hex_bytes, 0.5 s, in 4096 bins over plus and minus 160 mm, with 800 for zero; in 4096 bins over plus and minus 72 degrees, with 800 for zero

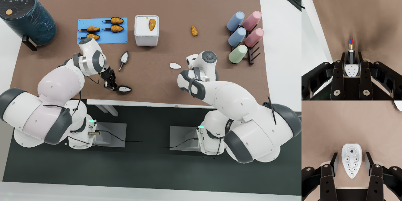R 239 1134 411, -8 100 3, 39 1 92, 50. L -213 1124 366, 26 88 -39, 11 37 92, 30. Camera 1145, 0 97 24, 100 0 0

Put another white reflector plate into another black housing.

80180C806800800800E247FE8068078027FC7FEFFA
